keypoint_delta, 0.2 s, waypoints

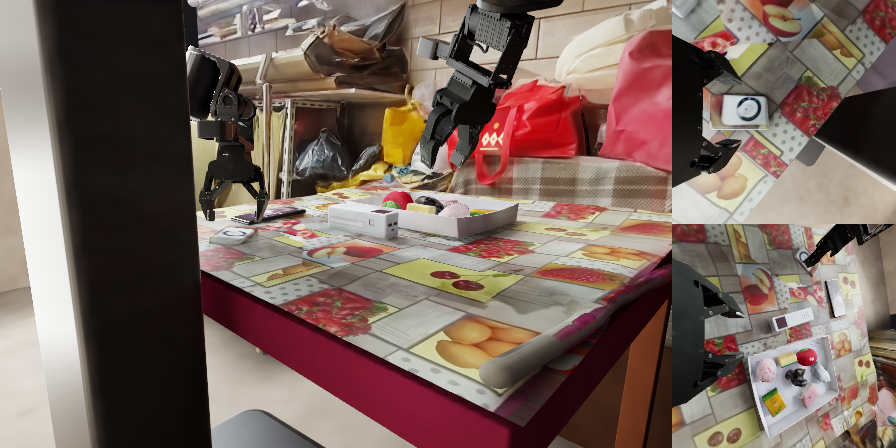R 179 53 742, -21 91 37, 87 1 49, 57. L -189 172 800, -2 98 -21, -100 0 10, 84. Camera 203, 0 21 98, 100 0 0

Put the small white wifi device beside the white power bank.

R500500500496500498504500502 L500506501504501500495500500
